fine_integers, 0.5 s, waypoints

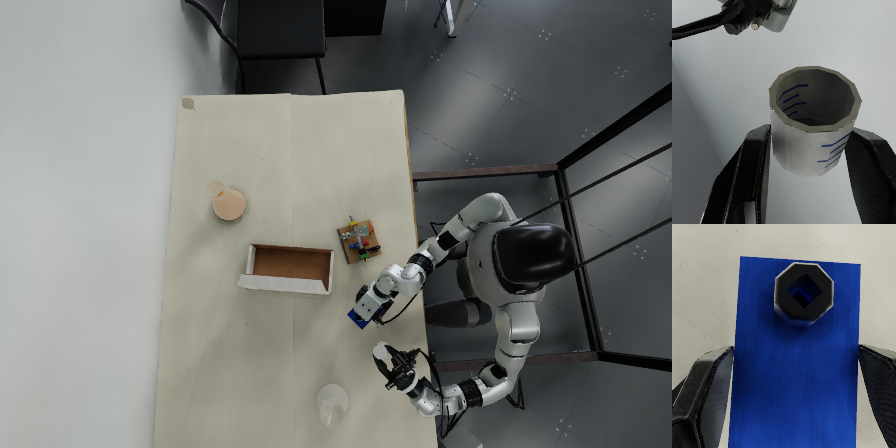R 327 70 74, 37 41 -84, 67 -74 -6, 60. L 313 181 197, 61 -74 28, 78 50 -38, 34. Camera 417 89 1143, -2 -25 -97, -100 10 0
32738,7016,7409,-26012,-9838,-7378,6023,31340,18071,19738,3185,13285,-10895,3399

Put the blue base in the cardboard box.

31456,352,14080,-22344,-15474,-6832,4454,31971,7631,20030,6675,11178,-10537,2040
